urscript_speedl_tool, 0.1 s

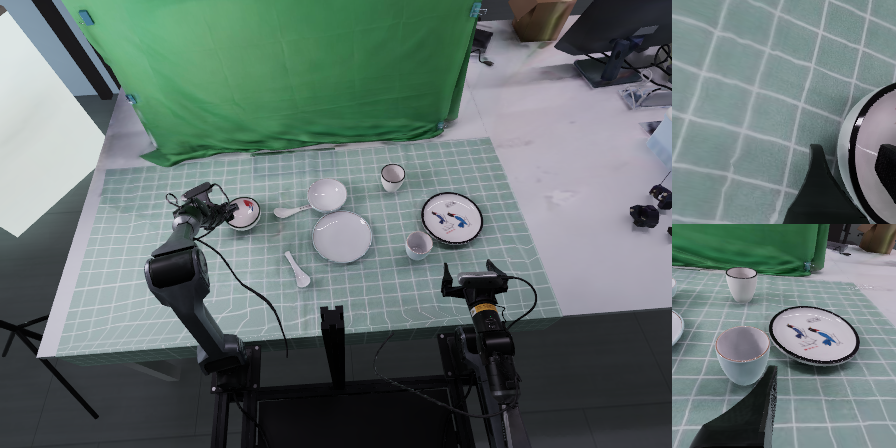R 310 880 386, 0 32 95, 100 -8 3, 99. L -360 963 592, 4 88 48, 92 -22 32, 40. Camera 1022, -2 86 50, 100 2 0

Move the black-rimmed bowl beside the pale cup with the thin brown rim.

speedl(in_tool([0.000, 0.000, 0.000, 0.00, 0.00, 0.00]), a=5) # right
rq_move(0) # right
speedl(in_tool([-0.002, -0.001, 0.020, 0.00, 0.00, 0.00]), a=5) # left
rq_move(152) # left
